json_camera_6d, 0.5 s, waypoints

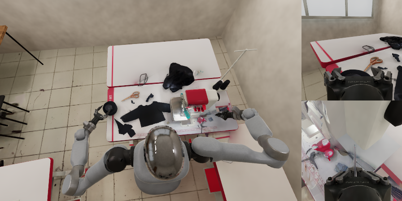R 587 128 1269, -40 7 91, 56 -77 31, 7. L -393 63 1246, 44 -70 56, 89 41 -19, 81. Camera 1285, -2 -39 -92
{"right": {"position": [0.587, 0.128, 1.269], "rotation": [-0.723, -0.639, -0.263, 0.565, -0.765, 0.309], "gripper": 0.007}, "left": {"position": [-0.393, 0.063, 1.246], "rotation": [0.100, -0.586, -0.804, 0.891, 0.412, -0.190], "gripper": 0.081}}

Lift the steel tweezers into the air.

{"right": {"position": [0.473, 0.242, 1.187], "rotation": [-0.687, -0.575, -0.444, 0.464, -0.817, 0.341], "gripper": 0.000}, "left": {"position": [-0.380, 0.063, 1.243], "rotation": [0.135, -0.588, -0.798, 0.866, 0.461, -0.193], "gripper": 0.082}}
